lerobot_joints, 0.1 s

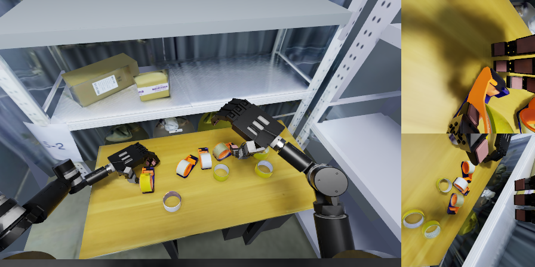R joints 115 -94 -96 -98 -116 -42 116, 583 -129 372, -1 91 -42, 100 -1 -5, 95, tips -33 88 164, 16 190 211, 12 214 185, 12 233 155. L joints 36 77 142 8 18 58 124, 631 279 43, -25 -87 -41, -92 9 37, 54, tips -41 -88 162, 3 -168 176, -29 -186 151, -32 -187 111. Torso joints 25. Base. Camera 113 -3 932, 67 -1 -75, 0 -100 1
{"right_j1.pos": 115.2, "right_j2.pos": -93.6, "right_j3.pos": -96.4, "right_j4.pos": -97.7, "right_j5.pos": -115.9, "right_j6.pos": -42.0, "right_j7.pos": 116.2, "right_grip.pos": 81, "right_thumb_x.pos": -33.0, "right_thumb_y.pos": 87.7, "right_thumb_z.pos": 163.7, "right_index_x.pos": 15.6, "right_index_y.pos": 189.9, "right_index_z.pos": 211.0, "right_middle_x.pos": 11.9, "right_middle_y.pos": 214.1, "right_middle_z.pos": 185.4, "right_ring_x.pos": 11.8, "right_ring_y.pos": 232.5, "right_ring_z.pos": 154.7, "left_j1.pos": 35.8, "left_j2.pos": 77.1, "left_j3.pos": 142.2, "left_j4.pos": 7.6, "left_j5.pos": 17.9, "left_j6.pos": 58.0, "left_j7.pos": 124.0, "left_grip.pos": 45, "left_thumb_x.pos": -41.2, "left_thumb_y.pos": -87.9, "left_thumb_z.pos": 162.3, "left_index_x.pos": 2.7, "left_index_y.pos": -168.2, "left_index_z.pos": 176.0, "left_middle_x.pos": -28.9, "left_middle_y.pos": -185.5, "left_middle_z.pos": 150.7, "left_ring_x.pos": -31.9, "left_ring_y.pos": -187.2, "left_ring_z.pos": 110.7, "t1.pos": 25.0, "forward.pos": 0.0, "left.pos": 0.0, "turn_left.pos": 0.0}

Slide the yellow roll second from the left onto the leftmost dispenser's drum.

{"right_j1.pos": 115.2, "right_j2.pos": -93.6, "right_j3.pos": -96.4, "right_j4.pos": -97.7, "right_j5.pos": -115.9, "right_j6.pos": -42.0, "right_j7.pos": 116.2, "right_grip.pos": 81, "right_thumb_x.pos": -33.1, "right_thumb_y.pos": 87.9, "right_thumb_z.pos": 163.2, "right_index_x.pos": 15.3, "right_index_y.pos": 189.8, "right_index_z.pos": 210.9, "right_middle_x.pos": 12.0, "right_middle_y.pos": 214.1, "right_middle_z.pos": 185.5, "right_ring_x.pos": 11.4, "right_ring_y.pos": 232.3, "right_ring_z.pos": 154.6, "left_j1.pos": 35.6, "left_j2.pos": 77.5, "left_j3.pos": 141.9, "left_j4.pos": 6.3, "left_j5.pos": 18.1, "left_j6.pos": 58.7, "left_j7.pos": 124.4, "left_grip.pos": 43, "left_thumb_x.pos": -40.8, "left_thumb_y.pos": -87.7, "left_thumb_z.pos": 163.0, "left_index_x.pos": 2.5, "left_index_y.pos": -168.3, "left_index_z.pos": 176.1, "left_middle_x.pos": -28.8, "left_middle_y.pos": -185.5, "left_middle_z.pos": 150.6, "left_ring_x.pos": -32.1, "left_ring_y.pos": -186.9, "left_ring_z.pos": 110.4, "t1.pos": 25.0, "forward.pos": 0.0, "left.pos": 0.0, "turn_left.pos": 0.0}
